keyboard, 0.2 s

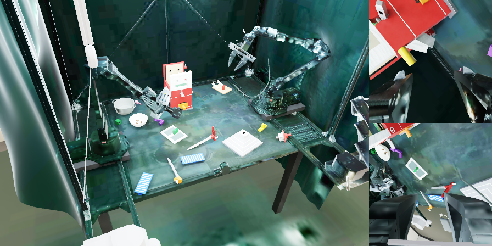R 254 644 1292, -53 80 -28, 85 50 -18, 33. L -115 799 1191, 5 47 88, -46 80 -40, 54. Camera 936, 0 62 78, 100 0 0

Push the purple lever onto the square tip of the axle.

R> x1 L> a2 s5 k2 q3 l7
